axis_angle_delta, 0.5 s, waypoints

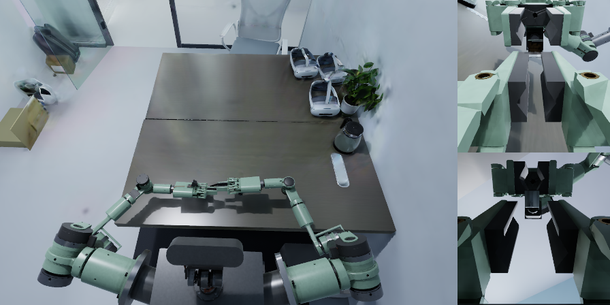R 427 7 135, -6 99 -10, -87 0 50, 21. L 414 34 111, 0 -100 0, -86 0 50, 9. Camera -124 -50 1249, 56 2 -83, 4 -100 1

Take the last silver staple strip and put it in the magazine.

right position: 0.1 0.2 -0.1; gripper: 1.7
left position: 0.0 0.0 0.0; gripper: 0.5
